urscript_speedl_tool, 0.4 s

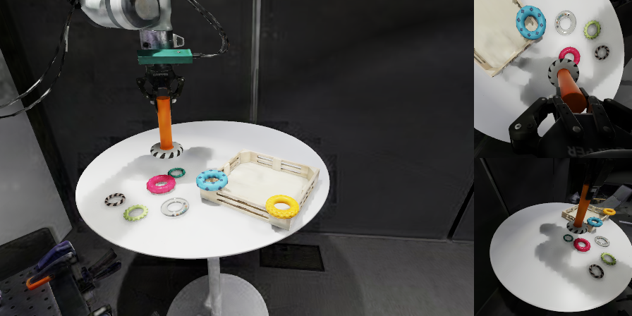R -222 261 787, -3 100 0, -94 -3 -34, 39. Camera 520, 0 48 88, 100 0 0

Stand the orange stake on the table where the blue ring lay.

speedl(in_tool([-0.061, 0.104, 0.007, 0.02, 0.01, -0.03]), a=5)
rq_move(255)
